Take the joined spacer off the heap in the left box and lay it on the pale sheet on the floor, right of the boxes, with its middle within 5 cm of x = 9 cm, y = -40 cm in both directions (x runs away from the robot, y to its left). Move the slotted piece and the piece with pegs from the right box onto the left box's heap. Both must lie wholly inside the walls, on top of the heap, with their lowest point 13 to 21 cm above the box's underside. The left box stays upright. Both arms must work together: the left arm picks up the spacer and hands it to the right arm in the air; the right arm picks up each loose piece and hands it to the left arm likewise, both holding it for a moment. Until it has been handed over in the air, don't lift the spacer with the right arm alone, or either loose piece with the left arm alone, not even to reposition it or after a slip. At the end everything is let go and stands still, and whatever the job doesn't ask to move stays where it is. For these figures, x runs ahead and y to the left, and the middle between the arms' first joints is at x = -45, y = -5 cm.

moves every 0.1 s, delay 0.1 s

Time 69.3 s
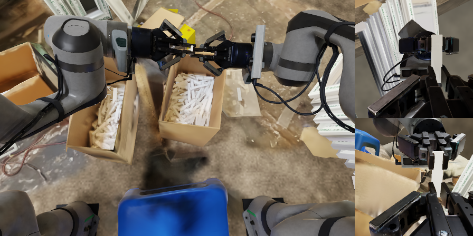C571 R510627346400497504505458590014e590563244 L512618342597524506505458591014e405563234

L500501500500500501486
L500501500500500501485
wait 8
R500500501500500500539
R500500501500500500539
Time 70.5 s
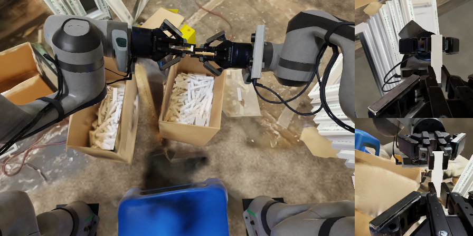C571 R510627346400497504505458590014e590563244 L512618342597525507505457590014e405563234

R500500501500500500539
R499500500500500500529
R497500498500499500516
R496500498
